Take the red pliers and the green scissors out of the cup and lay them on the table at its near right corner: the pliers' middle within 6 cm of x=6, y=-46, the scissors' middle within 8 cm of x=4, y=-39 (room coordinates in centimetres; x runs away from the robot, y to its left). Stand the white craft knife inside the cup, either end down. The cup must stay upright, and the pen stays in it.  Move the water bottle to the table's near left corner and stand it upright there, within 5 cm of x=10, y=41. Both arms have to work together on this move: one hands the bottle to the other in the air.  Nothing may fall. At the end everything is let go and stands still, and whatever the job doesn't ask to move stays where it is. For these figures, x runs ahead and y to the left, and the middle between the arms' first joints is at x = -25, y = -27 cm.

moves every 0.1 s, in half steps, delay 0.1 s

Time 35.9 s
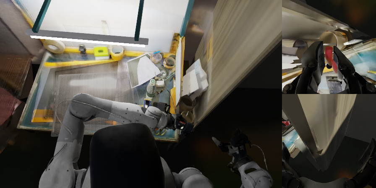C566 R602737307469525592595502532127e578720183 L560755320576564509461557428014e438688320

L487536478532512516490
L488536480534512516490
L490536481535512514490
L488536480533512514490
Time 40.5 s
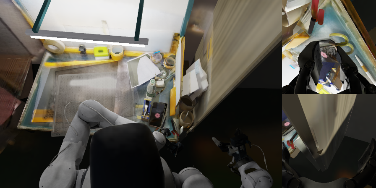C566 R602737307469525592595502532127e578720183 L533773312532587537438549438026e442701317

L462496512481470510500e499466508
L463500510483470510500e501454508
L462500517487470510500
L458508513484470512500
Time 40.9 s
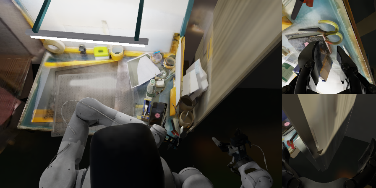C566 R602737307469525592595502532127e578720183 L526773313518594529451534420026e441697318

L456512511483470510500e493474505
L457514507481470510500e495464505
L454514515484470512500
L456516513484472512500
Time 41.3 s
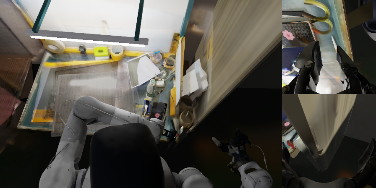C566 R602737307469525592595502532127e578720183 L517776314505598518467519408026e440693319

L473510507491482507500e500474502
L479508504491484505500e506462503
L477506507493486507500
L477508509493486507500
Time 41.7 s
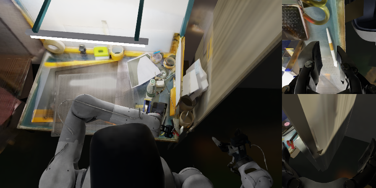C566 R602737307469525592595502532127e578720183 L511778314497600510479509403026e439690320

L479506506493488505500
L488506503496492503500e508468499
L490504501496492503500e512462499
L487502508500494504500
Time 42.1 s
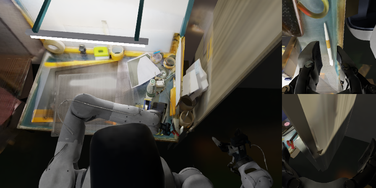C566 R602737307469525592595502532127e578720183 L508779315494600504486503401026e439688320

L485506506498492504500
L486506502496490503500
L488504503496492503500e508478499
L494502501e510476497
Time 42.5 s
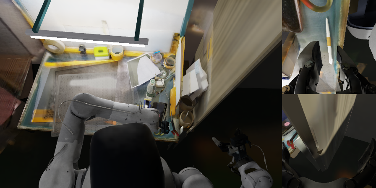C566 R602737307469525592595502532127e578720183 L505780315492600501492500400026e439685320

L497498508
hold
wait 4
L500506498
L498512500
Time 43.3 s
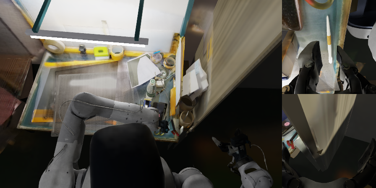C566 R602737307469525592595502532127e578720183 L505780316491600501493500400026e440683319

L496514500
L496514501e506494499
L496514500e508492499
L496508503
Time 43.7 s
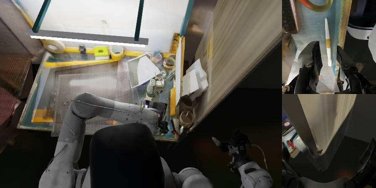C566 R602737307469525592595502532127e578720183 L504783316491600500493500400026e441683319

L498510502
L500512500
L500514500
L500514500
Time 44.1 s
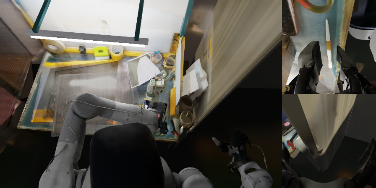C566 R602737307469525592595502532127e578720183 L504785316491600500493500400026e441683319

L500510500
L500510500
L500512502
L500516500
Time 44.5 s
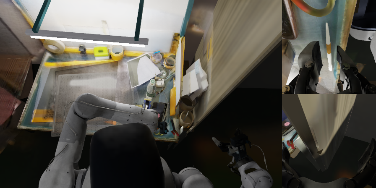C566 R602737307469525592595502532127e578720183 L504787316491600500493500400026e442684319

L500516500
L500500500
L500500500
L500500500
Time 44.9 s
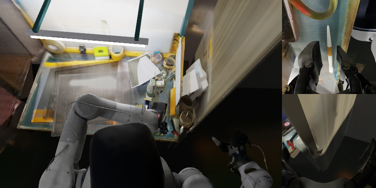C566 R602737307469525592595502532127e578720183 L504788316491600501493500400026e442685319

hold
L500498500500500500474
L500498500500500500474
L500498500500500500485
L500498500500500500494
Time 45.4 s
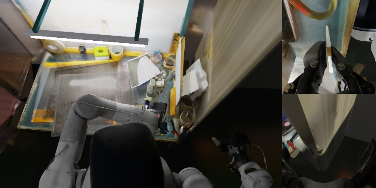C566 R602737307469525592595502532127e578720183 L504788316491600501493500400007e442685319

L500498500500500500494
L500498500500500500494
L512470503500500496494
L523442507501498492494
L542416515502498486494
L552406516502496482494
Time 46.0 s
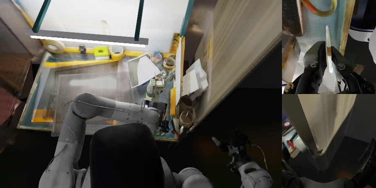C566 R602737307469525592595502532127e578720183 L507780317494600500493500400007e441681319

L568408520501496474494
L576416521502494468494
L580426522502494464494
L582430524503492462494
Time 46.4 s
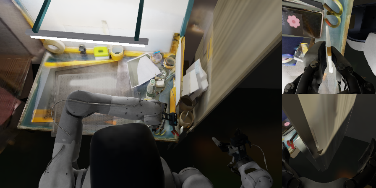C566 R602737307469525592595502532127e578720183 L521763320513599501496502400007e438676319

L582436524503492462494
L579440526503492462494
L574454523502494464494
L568464522502494466494
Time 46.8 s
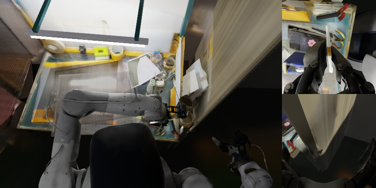C566 R602737307469525592595502532127e578720183 L537751324539592504502504400007e436676319

L546480516501494478494
L548486518501494476494
L564486522502494468494
L543492511499496478494
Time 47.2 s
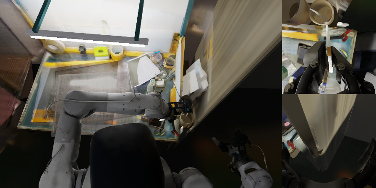C566 R602737307469525592595502532127e578720183 L549746328556582507506505400007e436679320

L543498513499496478494
L562498522502494468494
L570508523500492464494
L564512520500492466494
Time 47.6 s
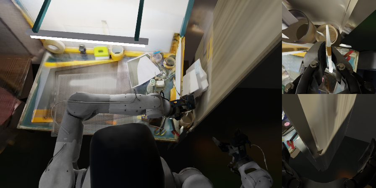C566 R602737307469525592595502532127e578720183 L560744332572569510510504401007e437686320

L539514513498494480494
L533512510500496484494
L537506513502496482494
L535510512500496484494
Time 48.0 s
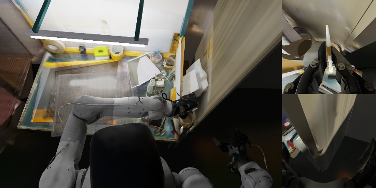C566 R602737307469525592595502532127e578720183 L570745335582555513514502401007e440694319

L527510511500498486494
L515508506499498492494
L512508503501498494494
L516504504501498492494
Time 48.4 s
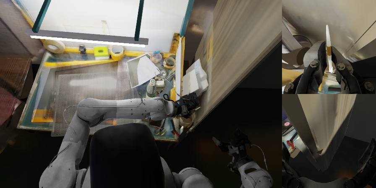C566 R602737307469525592595502532127e578720183 L574746337587548514516501401007e443698318

L515506506501498492494
L513506506501498494494
L514504504501500494494
L514504504501500494494
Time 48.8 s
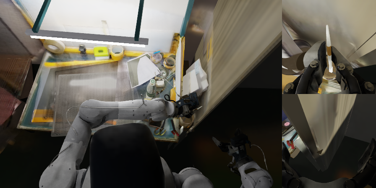C566 R602737307469525592595502532127e578720183 L577746338589543515517500401007e445701317

L512504503501498494494
L506504501
L502504500
hold
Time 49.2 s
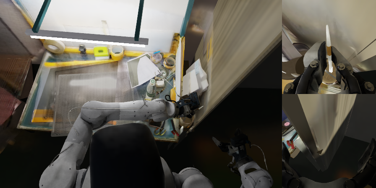C566 R602737307469525592595502532127e578720183 L579746338590541516517500401007e446703316

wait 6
L500518496492492499494
L503534492486484500494
L506552487484484500494
L506560487486486500494
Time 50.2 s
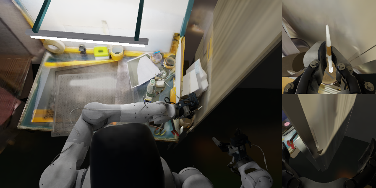C566 R602737307469525592595502532127e578720183 L579751338589541520524495403007e447706315

L501564494492492501494
L499562496
L498538500
L500536500
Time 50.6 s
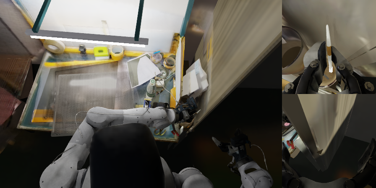C566 R602737307469525592595502532127e578720183 L579762337588543523529490405007e449712312

L502534498
L499540496
L498522498
L500518500e501518490
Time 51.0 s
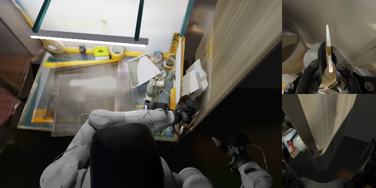C566 R602737307469525592595502532127e578720183 L579769337588543523529490405007e451715310

L502518500e501520488
L500520498
L500514498
L500512498
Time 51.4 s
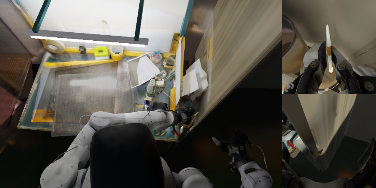C566 R602737307469525592595502532127e578720183 L579772337588543523529490405007e451718308

L500514498
L500514498
L500510498
L500506498500500500520
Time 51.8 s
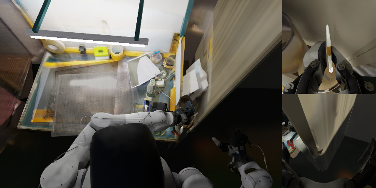C566 R602737307469525592595502532127e578720183 L580775337588543523529490405007e452719308

L500502500500500500520
L500500498500500500516
hold
hold
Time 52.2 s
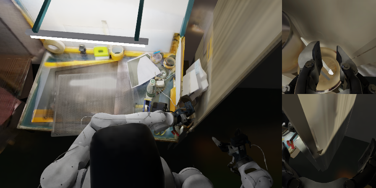C566 R602737307469525592595502532127e578720183 L580775337588543523530490405025e452719307

hold
hold
hold
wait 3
R488504499501502506474 L484488498
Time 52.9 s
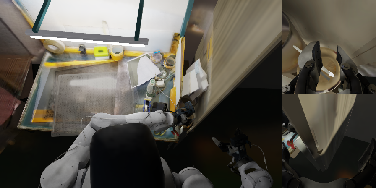C566 R602737307469525592595502532127e578720183 L580775336588543523529490405025e451719308

R476510497501504512474 L468474494
R464514498502504518483 L461466493
R458516497502504520500e461524493 L463462491
R454520496501506522500e450528494 L455456490
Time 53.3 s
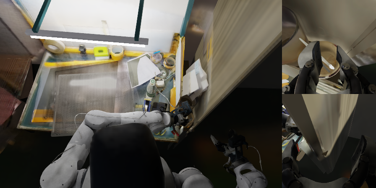C566 R597739306469522593595510529101e574721182 L574771335587543523530491405025e444717311

R452518498503508525500 L448450494
R460514497502504520500 L460460497
R462512497502504518500 L458460495
R462514497502506518500 L448456496
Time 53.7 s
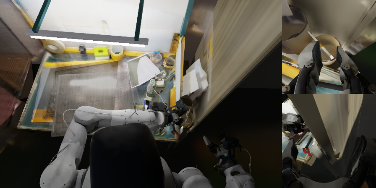C566 R589743305470516594594523525101e565724180 L565763334587543523529491405025e433713315

R458516497502506520500 L446452499
R456516499503504523500e448518500 L443456501500498498540
R454518498503504523500e443518501 L437462502500498498540
R456516501504506521500 L437468506500498498540
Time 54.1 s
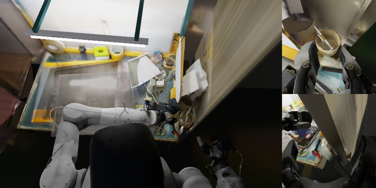C566 R581746305472511595591536522101e556726180 L553755334588542523530491405047e421709316

R447514502504506521500 L436472510502496496540
R441514505503504523500 L432476512502496496539
R443514505503504523500 L434482514502496496525
R440512511506502519500 L436486516504496497509
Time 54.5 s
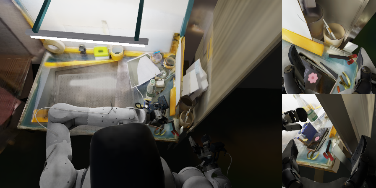C566 R571750305474506596585549520101e545728180 L540750336588540526532491406102e408706315

R434512514506502517500 L432490516504494497500
R436508516506500515500 L436492516502494498500
R435502522509498509500e483504504 L436494516502496496500
R434500528510496503500e500506504 L434494516504496497500
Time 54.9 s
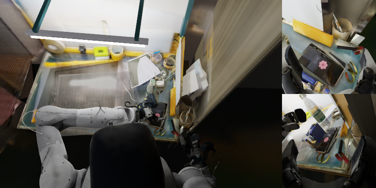C566 R559752308475500597580556521101e536730182 L527748339588537531536493407107e396704310

R432502528508494503500 L433498518504494499500
R437496535508492499500 L438498517502494496500
R439492541509492493500e521528513 L437498519502494496500
R443490541509492491500e535526510 L437502519502494496500
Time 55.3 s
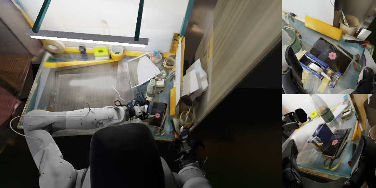C566 R546753314471495596580553527101e534733185 L514747343587534535539495408107e386701305

R440488543508488487500 L439502519504496497500
R445488552506490483500 L439506521502494496500
R449486552506490483500 L441508523502494496500
R455486557506492481500 L441512523504494497500
